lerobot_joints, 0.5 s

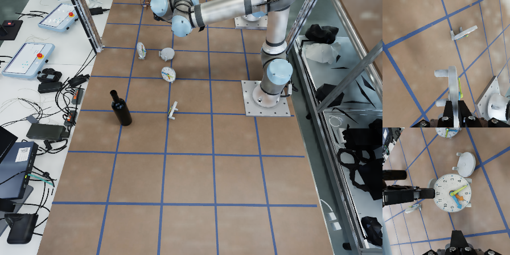R joints 87 -113 130 -129 -49 30, 395 -83 308, 30 64 -71, -30 -64 -70, 0. L joints -93 -105 -95 -90 49 29, 487 40 231, -30 -64 -71, -30 -65 70, 10. Camera 449 1126 1008, -3 -48 -88, -100 -2 4
{"right_j1.pos": 86.5, "right_j2.pos": -112.9, "right_j3.pos": 130.4, "right_j4.pos": -128.8, "right_j5.pos": -49.2, "right_j6.pos": 29.5, "right_grip.pos": 0, "left_j1.pos": -93.4, "left_j2.pos": -105.2, "left_j3.pos": -95.4, "left_j4.pos": -90.1, "left_j5.pos": 49.2, "left_j6.pos": 28.6, "left_grip.pos": 11}

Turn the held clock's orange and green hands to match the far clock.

{"right_j1.pos": 91.3, "right_j2.pos": -105.3, "right_j3.pos": 131.1, "right_j4.pos": -140.8, "right_j5.pos": -51.1, "right_j6.pos": 35.2, "right_grip.pos": 0, "left_j1.pos": -93.4, "left_j2.pos": -105.2, "left_j3.pos": -95.4, "left_j4.pos": -90.1, "left_j5.pos": 49.2, "left_j6.pos": 28.6, "left_grip.pos": 0}
